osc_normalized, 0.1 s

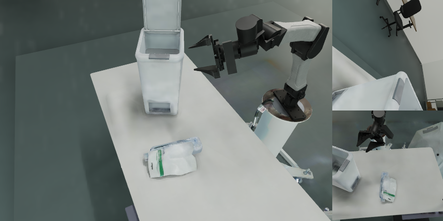R 529 43 377, 93 -20 -31, 19 -46 87, 74. Camera 742 694 842, -11 -67 -73, -98 17 0

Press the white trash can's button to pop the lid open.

done
